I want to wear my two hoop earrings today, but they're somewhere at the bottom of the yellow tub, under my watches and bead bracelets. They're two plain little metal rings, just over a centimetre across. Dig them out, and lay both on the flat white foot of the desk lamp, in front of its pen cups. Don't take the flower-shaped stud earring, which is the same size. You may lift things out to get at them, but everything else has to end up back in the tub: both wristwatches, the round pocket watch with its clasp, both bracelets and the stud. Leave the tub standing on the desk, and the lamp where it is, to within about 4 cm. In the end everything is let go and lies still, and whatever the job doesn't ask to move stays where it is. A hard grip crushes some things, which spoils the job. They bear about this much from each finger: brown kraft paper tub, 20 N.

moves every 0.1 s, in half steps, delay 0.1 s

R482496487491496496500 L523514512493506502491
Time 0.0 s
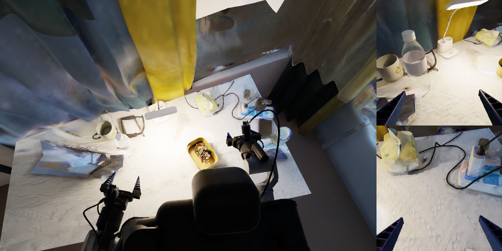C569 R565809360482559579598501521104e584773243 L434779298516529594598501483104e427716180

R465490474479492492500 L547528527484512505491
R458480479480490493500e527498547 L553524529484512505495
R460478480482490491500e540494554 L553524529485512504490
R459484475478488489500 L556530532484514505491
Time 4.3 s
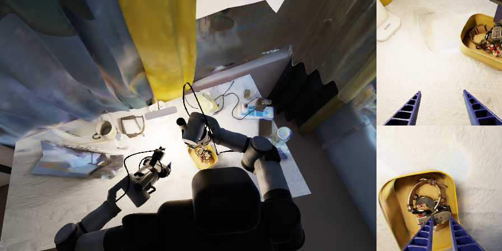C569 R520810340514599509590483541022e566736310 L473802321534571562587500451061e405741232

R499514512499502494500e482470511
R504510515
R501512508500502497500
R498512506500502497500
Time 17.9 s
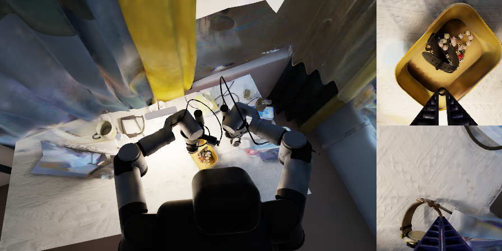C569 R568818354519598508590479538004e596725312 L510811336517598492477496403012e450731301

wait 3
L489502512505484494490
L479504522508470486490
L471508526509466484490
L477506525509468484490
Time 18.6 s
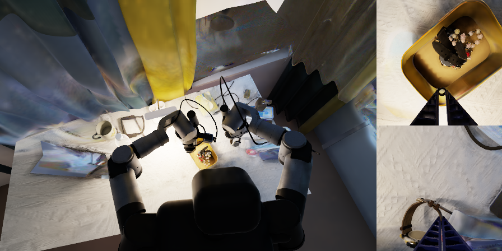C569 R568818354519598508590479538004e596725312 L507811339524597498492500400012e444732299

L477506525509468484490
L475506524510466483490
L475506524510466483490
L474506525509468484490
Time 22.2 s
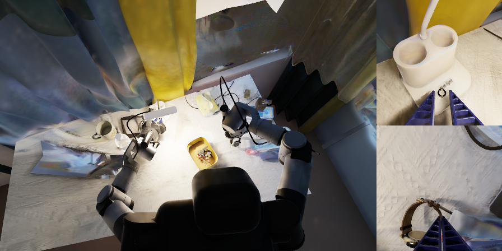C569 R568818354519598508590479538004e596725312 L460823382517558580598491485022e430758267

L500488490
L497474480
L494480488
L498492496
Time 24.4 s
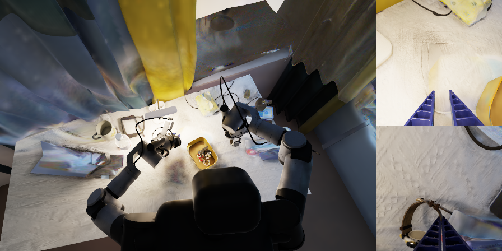C569 R568818354519598508590479538004e596725312 L488815356540572557590481461022e423754264

L536490472488518499506
L547490457481524499506
L533490472488518499500
L533492472488518499500
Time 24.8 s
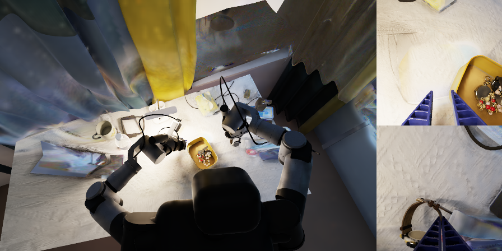C569 R568818354519598508590479538004e596725312 L497812349549576542583475450027e422750270

L545494456481524499500
L536490472488518496500
L531492475490516497500
L533494469487518498500
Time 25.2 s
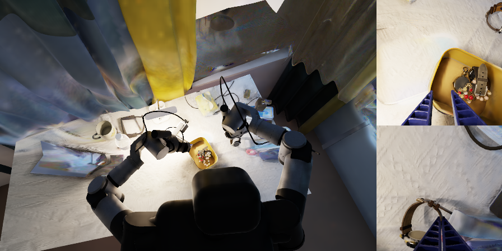C569 R568818354519598508590479538004e596725312 L504811342555579527575468442027e424748275

L537490473488518499500
L523496482493512500500
L521496485494510498500
L518500483491508498500
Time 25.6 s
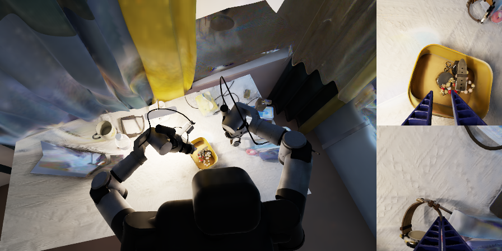C569 R568818354519598508590479538004e596725312 L510810337558580516568463437027e427747279

L518498486494508498500
L513500490496506499500
L510500490496506499500
L512500491497506500500
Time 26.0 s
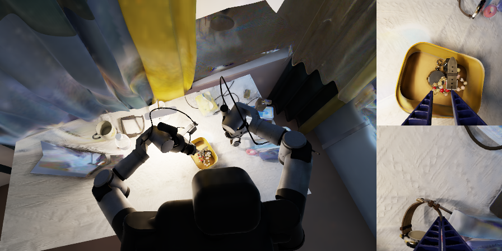C569 R568818354519598508590479538004e596725312 L512809334559580509565459436027e429747281

L510500493497504500500
L510498493496504499500
L509498492
L506500495498504499500
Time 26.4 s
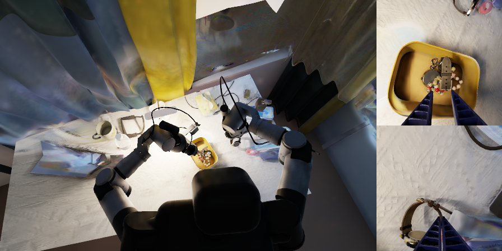C569 R568818354519598508590479538004e596725312 L514809332560580506563458435027e430747282

L505500496
hold
hold
hold
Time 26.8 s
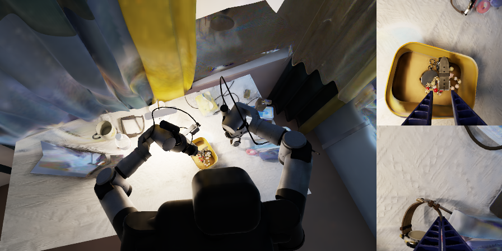C569 R568818354519598508590479538004e596725312 L515809332560580504562457434027e431747282

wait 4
L504502498
L507504498
L508506499
L507506500
L506506502
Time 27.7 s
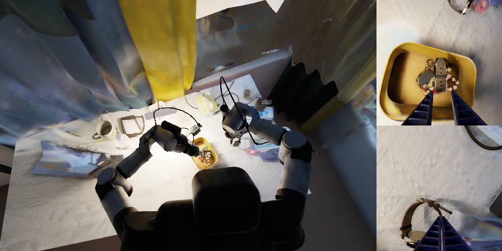C569 R568818354519598508590479538004e596725312 L516810331560580504562457434027e432748282

L505508504
L505508504
L503506502
L503506502
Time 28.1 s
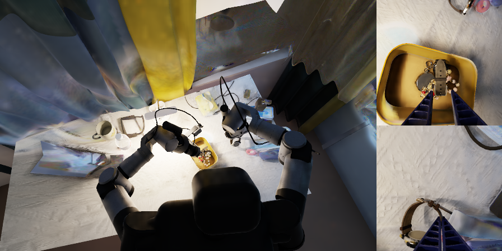C569 R568818354519598508590479538004e596725312 L517811331560580504562457434027e433748283

L505508504
L506508502
L503506502
L503506502
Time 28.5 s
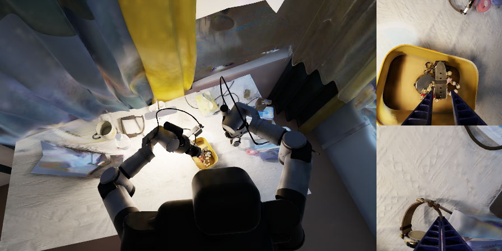C569 R568818354519598508590479538004e596725312 L518813331560580504562457434027e434749283

L505508504
L506508502
L503506502
L502502501502498501479
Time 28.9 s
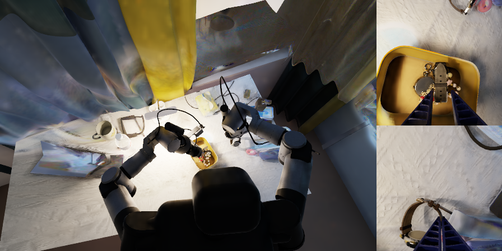C569 R568818354519598508590479538004e596725312 L519814331560580504562457434027e435749283

L500502503502498501479
L502500501501500498490
L499502502501500498494
L499500502500500500494
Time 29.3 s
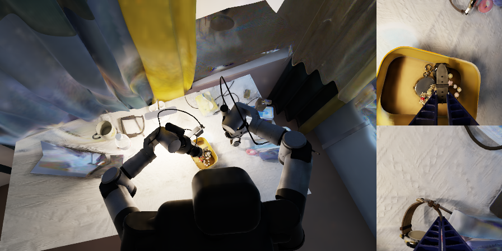C569 R568818354519598508590479538004e596725312 L519814331560580504562457434014e435750283

L499500502500500500494
hold
hold
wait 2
L502492501501506516490
